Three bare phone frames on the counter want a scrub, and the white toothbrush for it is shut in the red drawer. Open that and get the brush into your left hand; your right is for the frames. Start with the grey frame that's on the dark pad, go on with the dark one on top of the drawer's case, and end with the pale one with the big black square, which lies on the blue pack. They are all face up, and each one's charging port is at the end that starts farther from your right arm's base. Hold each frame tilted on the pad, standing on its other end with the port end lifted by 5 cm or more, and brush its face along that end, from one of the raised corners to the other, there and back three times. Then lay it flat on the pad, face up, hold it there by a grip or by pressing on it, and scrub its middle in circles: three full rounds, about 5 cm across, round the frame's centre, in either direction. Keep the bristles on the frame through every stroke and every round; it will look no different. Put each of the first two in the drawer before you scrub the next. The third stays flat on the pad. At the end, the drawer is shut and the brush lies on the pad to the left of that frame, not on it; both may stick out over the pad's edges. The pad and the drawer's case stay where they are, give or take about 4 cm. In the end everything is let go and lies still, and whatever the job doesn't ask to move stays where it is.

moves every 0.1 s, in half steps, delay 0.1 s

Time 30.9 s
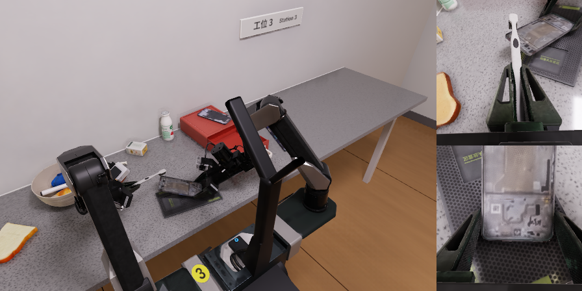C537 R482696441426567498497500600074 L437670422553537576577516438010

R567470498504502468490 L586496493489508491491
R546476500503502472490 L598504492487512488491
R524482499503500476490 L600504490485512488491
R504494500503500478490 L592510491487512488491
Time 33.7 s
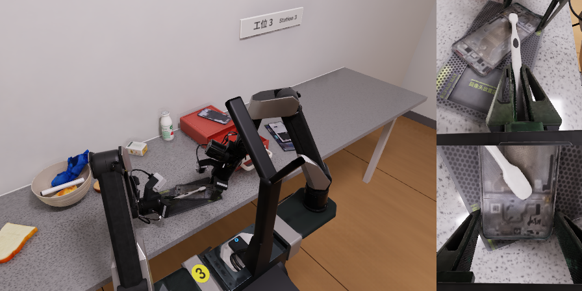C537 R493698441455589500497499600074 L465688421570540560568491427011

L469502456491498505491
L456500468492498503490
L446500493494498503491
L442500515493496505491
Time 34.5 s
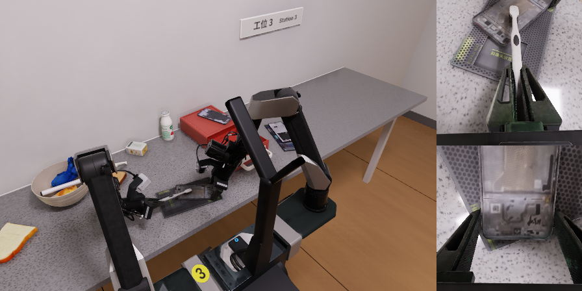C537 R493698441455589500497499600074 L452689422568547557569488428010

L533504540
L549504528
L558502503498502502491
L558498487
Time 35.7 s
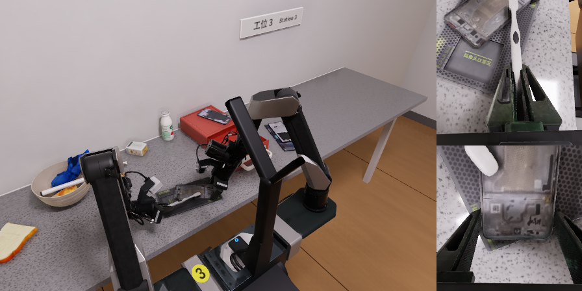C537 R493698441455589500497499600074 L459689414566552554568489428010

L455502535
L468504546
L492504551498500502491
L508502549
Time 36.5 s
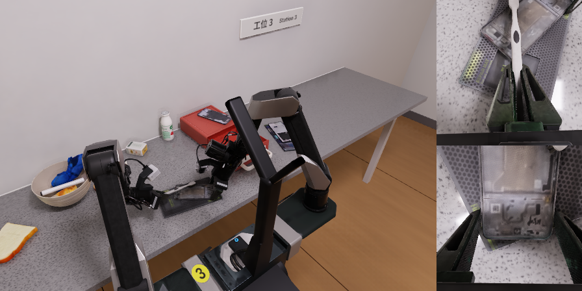C537 R493698441455589500497499600074 L457689428563555555570490429010

L545500465
L536500454498502502491
L510500449496500503491
L495498447
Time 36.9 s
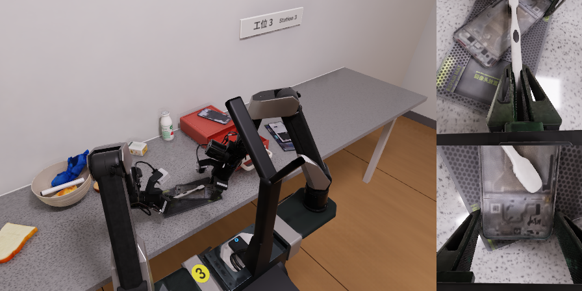C537 R493698441455589500497499600074 L464689422563556553569489428010

L471498460
L453498470496498501491
L446500493
L444502513498498502491
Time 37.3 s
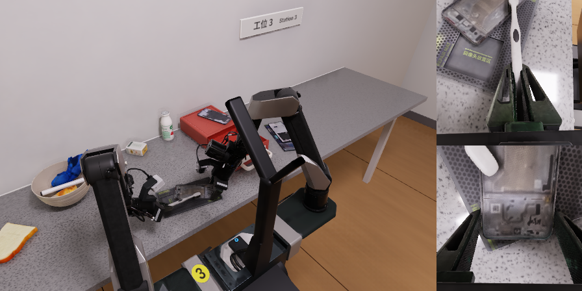C537 R493698441455589500497499600074 L459689414563558551568489428010

L455504535498498504491
L468504544
L492502551
L510502552498500502491
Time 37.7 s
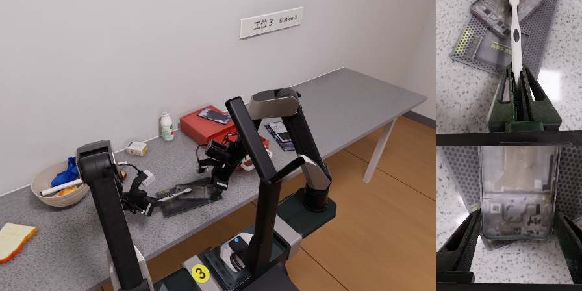C537 R493698441455589500497499600074 L452689421562559551569489429010

L533504538
L549506528498502504491
L556502505
L558498487498504504491
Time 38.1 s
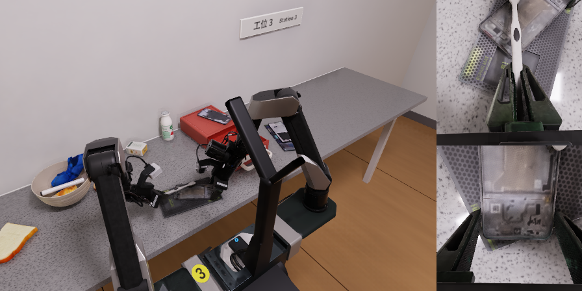C537 R493698441455589500497499600074 L457689428561561551570490429010

L547500466
L538500454
L510502449496500501491
L493500447
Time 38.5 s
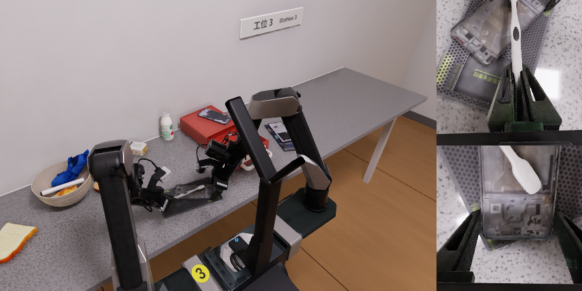C537 R493698441455589500497499600074 L465690422561562549569489428010

L471496460498500504491
L455496470
L446500493496498501491
L444504513
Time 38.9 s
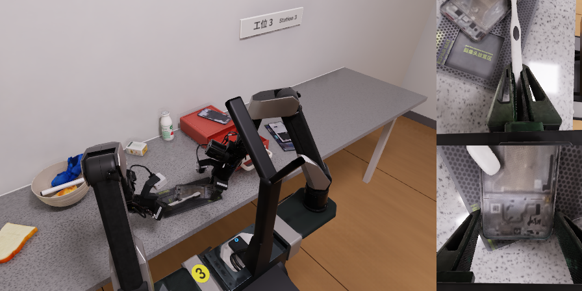C537 R493698441455589500497499600074 L459689414560564547568490428010

L455504535498498502491
L468504544
L484484530
L493464511
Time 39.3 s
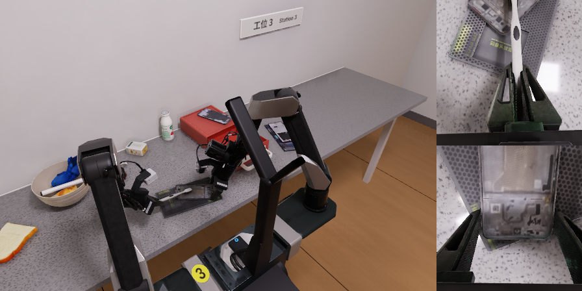C537 R493698441455589500497499600074 L452689421560565547569488428010

L493438479506494513491
L485420458515490524491
L481410427522486531491
L475412410528482538491
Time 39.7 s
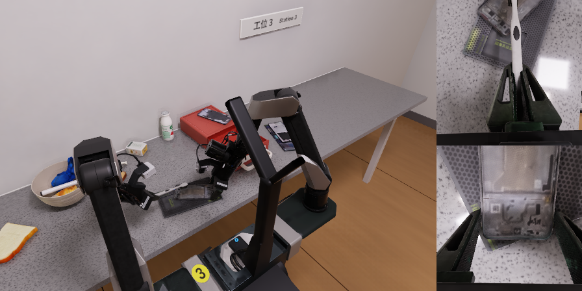C537 R493698441455589500497499600074 L450678415551568553572500431010

L477418406528482538491
L481422413526482535491
L484444437519486527491
L489462458514492518491
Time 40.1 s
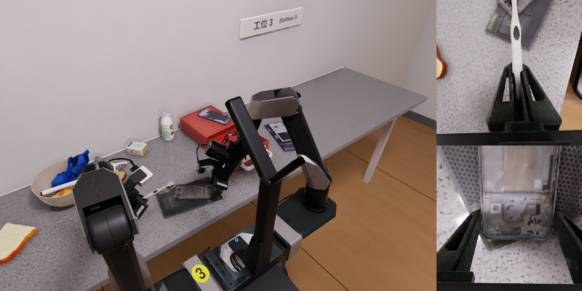C537 R493698441455589500497499600074 L445663399527567569576529442010

L494486481505496507491
L499496494
hold
hold
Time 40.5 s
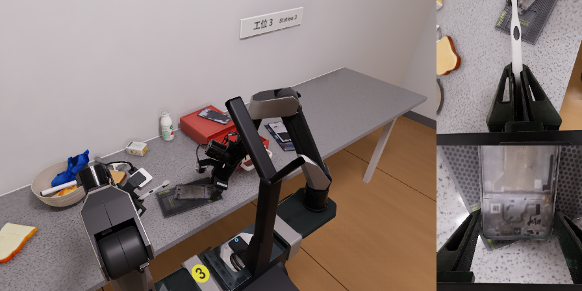C537 R493698441455589500497499600074 L444659395522565572576536445010

hold
R498476500
R498454500
R512422518497516494490
R515392538495530493490
R515384560497544496490
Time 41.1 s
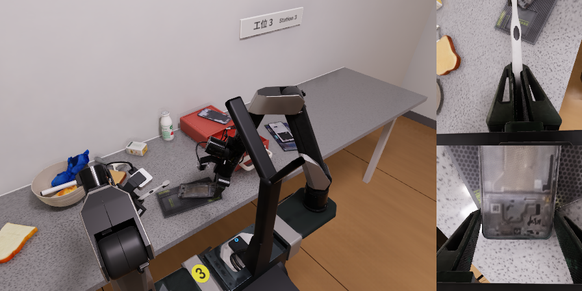C537 R497692441464593500503502600074 L444659395522565572576536445010

R521396575495556493490
R530408580494558487490
R534414583494558485490
R547422593494556487490
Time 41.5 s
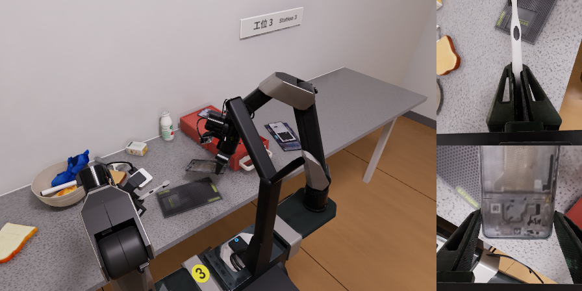C537 R504674455479598506544504590074 L444659395522565572576536445010

R562430599494554487490
R584452605495546489490
R593468606499536494490
R602484603499532494490
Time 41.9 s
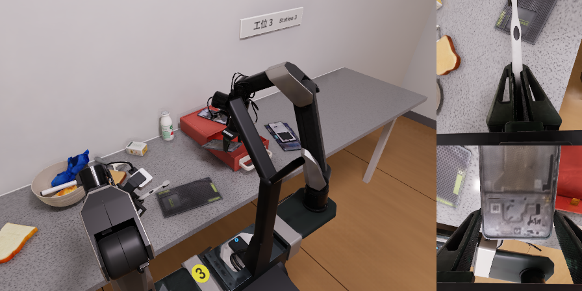C537 R518667474491599507567501574074 L444659395522565572576536445010

R602492600499530496490
R563528574500522498490
R526562552502514500490
R496576536502504502490
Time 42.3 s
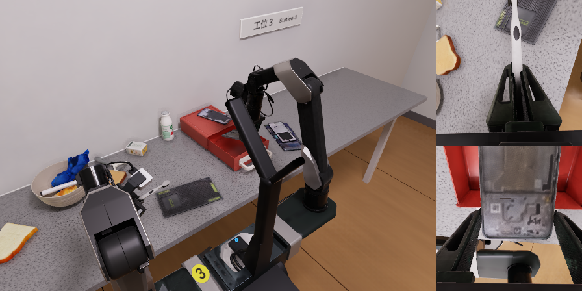C537 R530672489494599508577499564074 L444659395522565572576536445010

R482576532502502502490
R487572523507502505490
R497572508511500509490
R507556495507500507490
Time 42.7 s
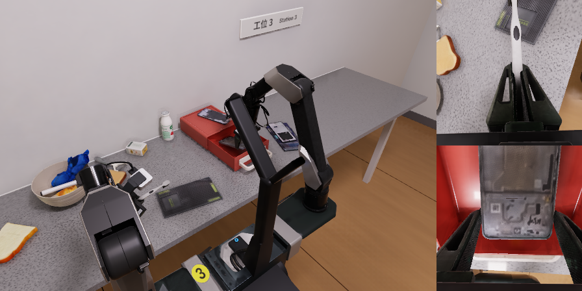C537 R527685493490599511577500564074 L444659395522565572576536445010

R507540493
R507534493
R507534493
R507522493498500498515
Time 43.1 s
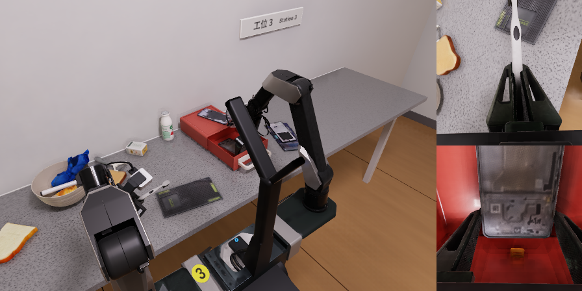C537 R527693493487598515577500564074 L444659395522565572576536445010

R507508495498500498515
R504498499500500500510
R502494502
R500494502
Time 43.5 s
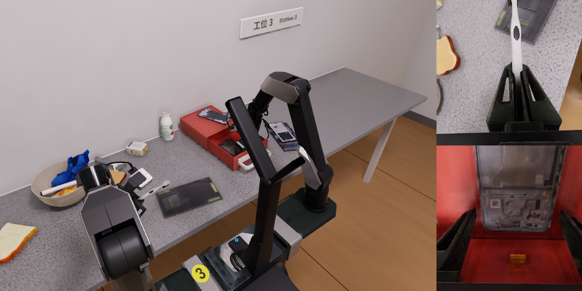C537 R528696492489598513577500564087 L444659395522565572576536445010

R498492502
R498494502
R500496502
R500496502
R500496502
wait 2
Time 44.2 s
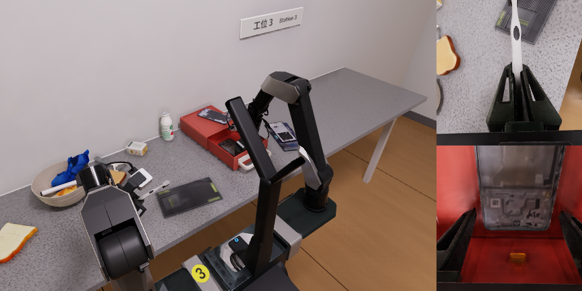C537 R528696492488598514577500564087 L444659395522565572576536445010

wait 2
R500478500
R500458500
R496420503502500500505
R493394505502500502505
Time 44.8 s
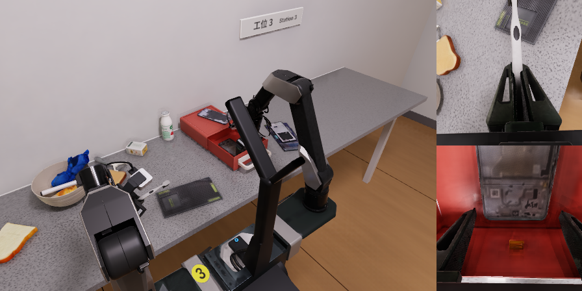C537 R530689491491599511577500564089 L444659395522565572576536445010

R485382520505496507505
R482384534509494507500
R464426574513488512500
R450464607514482516500
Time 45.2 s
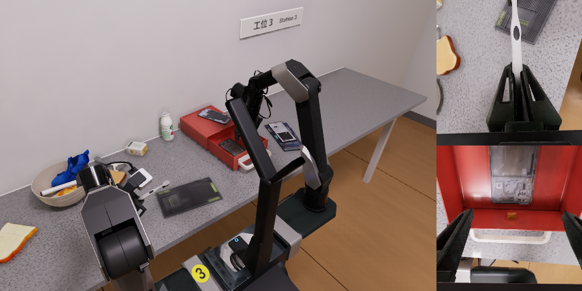C537 R527670495487598515574500567093 L444659395522565572576536445010

R446498626512480516500
R447514630509480511500
R450522629507482511500
R450526627509482511500
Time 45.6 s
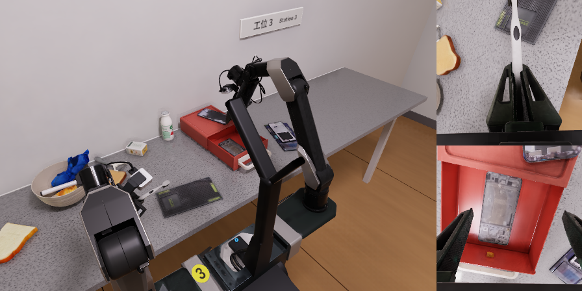C537 R514663521470592523560500580093 L444659395522565572576536445010

R466532596505488507500
R478534566500494502500
R490530531
R494524513
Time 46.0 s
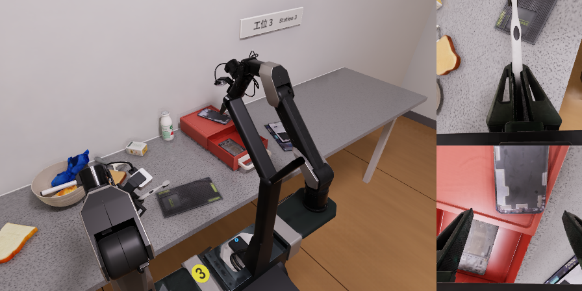C537 R509664536464590525555498583093 L444659395522565572576536445010

R500518502
R498512500
R498506500
R498506500
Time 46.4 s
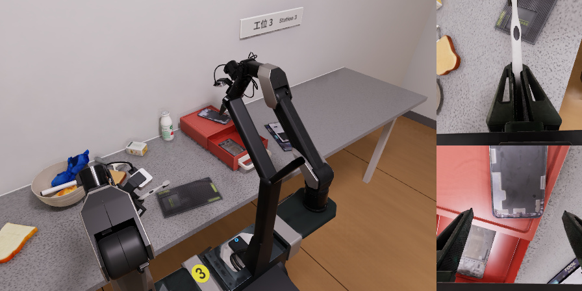C537 R509666535465591524555499583093 L444659395522565572576536445010

R500506500
R500504500
hold
hold
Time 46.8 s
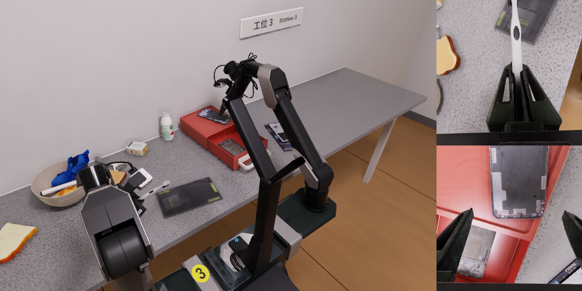C537 R509667535465591524555499584093 L444659395522565572576536445010

R498516504
R495530507500498500500
R495548507500496500493
R497558510500498500493
R501548504
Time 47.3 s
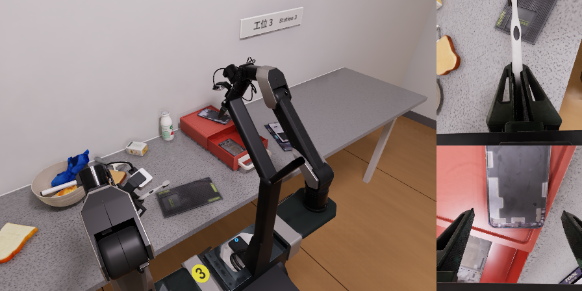C537 R507674538464590524554499584088 L444659395522565572576536445010

R502532500
R500520500
R500516500
R500506500500500500460
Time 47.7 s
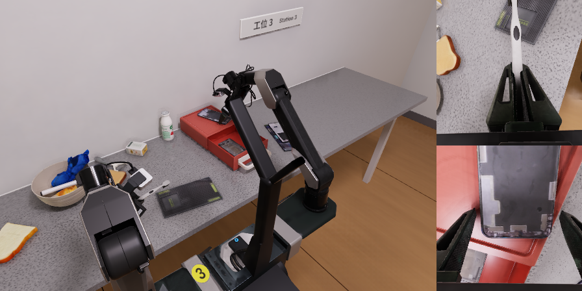C537 R508679538464590523554499584087 L444659395522565572576536445010

R500502500500500500460
R500500500500500500460
R500500500500500500460
R502500500500500500460
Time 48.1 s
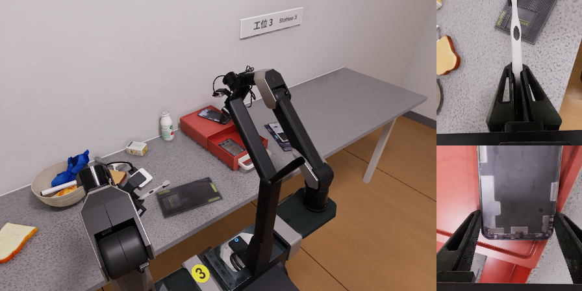C537 R507680538464590523553500585073 L444659395522565572576536445010

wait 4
R500480500
R500460500
R491446473501494504490
R478440449505490511490
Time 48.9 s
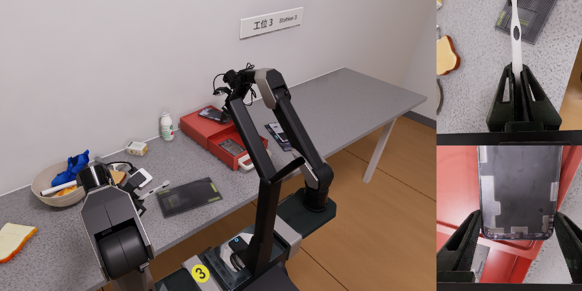C537 R508676537464591522553500585073 L444659395522565572576536445010

R467450407506484517490
R454458381511478526490
R455466361511476526490
R455464359511478526490
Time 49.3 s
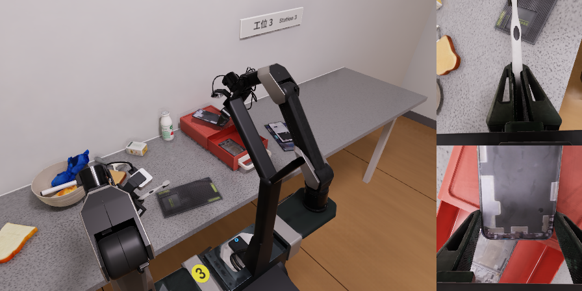C537 R503673521453586520544503590073 L444659395522565572576536445010

R453464359511476528490
R453470359509474527490
R457484362509476525490
R457494362509476525490
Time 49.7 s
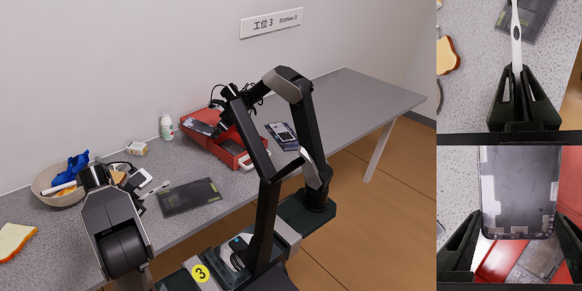C537 R493671493435575516529504596073 L444659395522565572576536445010

R461510360507476523490
R463522362507476521490
R465534363505476521490
R467542361504474519490
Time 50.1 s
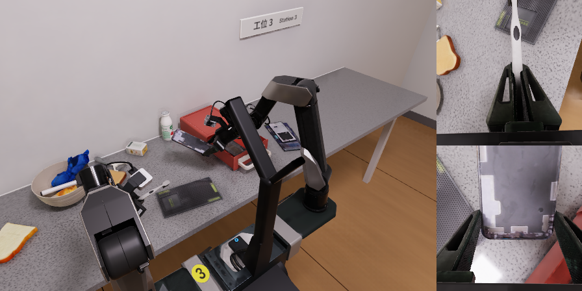C537 R487674472424564512517503598073 L444659395522565572576536445010

R469554363504474517490
R471560365502476514490
R475566396501480508490 L497500522498498502491
R477572427500484504490 L495500542
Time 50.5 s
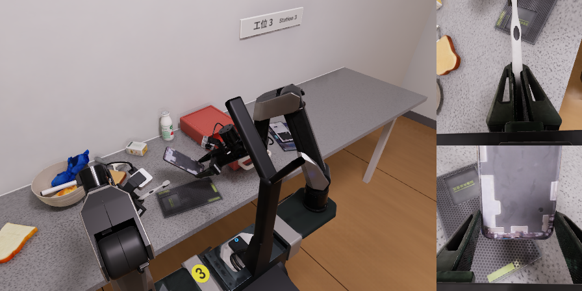C537 R480681449415552503504500600073 L444660395521566572576535445010

R483566460500492502490 L495496574498502504491
R489562474500494498490 L490498594496502503491
R494540485 L495498588
R497520492 L495500568496502501491
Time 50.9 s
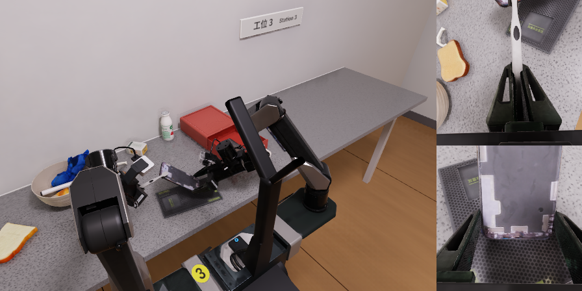C537 R477692442414551499498500600073 L442660411519569570576535445010

R497504496 L498498536
R496496498 L500496516
R496496498
R496496498
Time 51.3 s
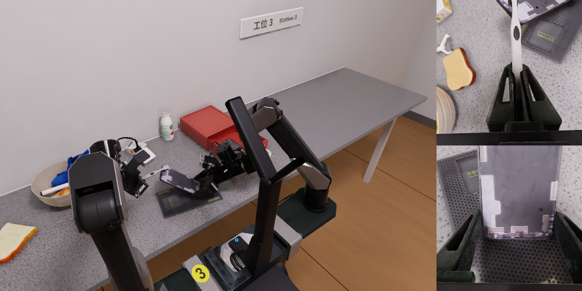C537 R477693441414551498498500600073 L441659415519569570575535444010

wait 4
R500506500 L493520511
R500514500 L483538522500500496491
R500516500 L478548531499498494491
R502518500 L473544535499498494491
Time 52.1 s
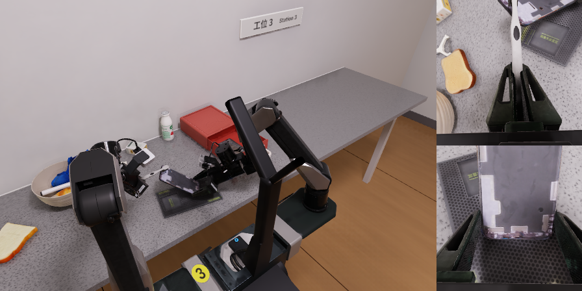C537 R477693441413550498498500600073 L439664419520569570576534445010

R502510500 L481526542499500494491
R502506500 L486516547499500494491
L490508513
L493508473500500498491
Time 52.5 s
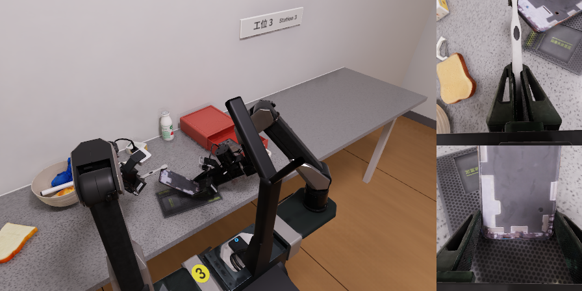C537 R477695441414550499498500600073 L437668426523568570577531444010

L495506431500498496491
L495506409
L494504419
R500500502 L496504437498498498491
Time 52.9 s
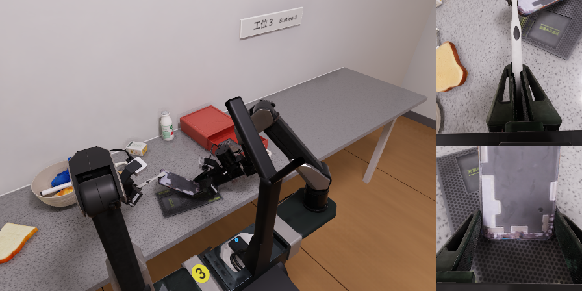C537 R477695441414550498497500600073 L436669414524567570578530444010

L496504485
L493506525
R500502500 L494506566500500498491
L495506588
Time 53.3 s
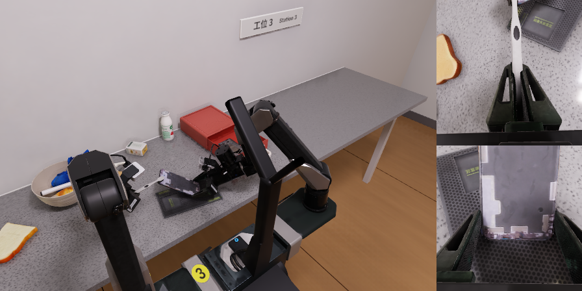C537 R477695441414550499498499600073 L436670413525567569579528445010

L496504578502502498491
L496504560
L499504512
L499502474500500498491
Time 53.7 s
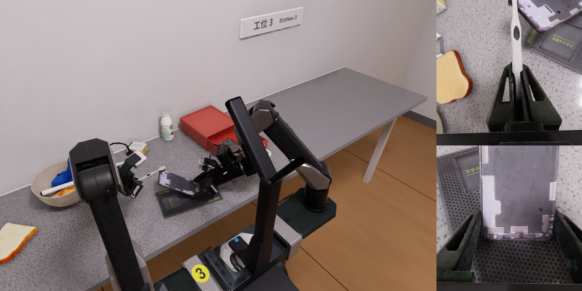C537 R477695441414550498498500600073 L435671426526567570579527445010

L500502434
L497500411
R500502500 L498502419500498498491
L498502439
